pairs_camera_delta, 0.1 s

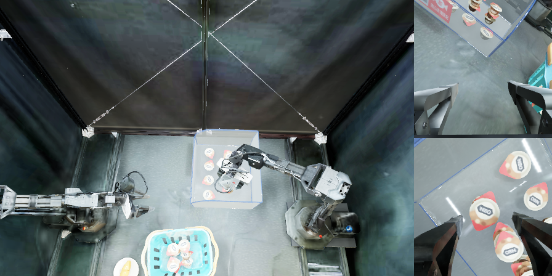R 96 196 1179, -20 68 71, -84 -50 24, 61. L -237 264 1122, 83 13 55, 41 52 -75, 62. Camera 1238, 1 -46 -89

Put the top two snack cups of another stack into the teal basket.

R: position x=+1 y=+1 z=+3 rotation rx=-0.3 ry=+0.4 rz=+0.3 grip=+1 | L: position x=+0 y=+0 z=+0 rotation rx=+0.0 ry=+0.0 rz=+0.0
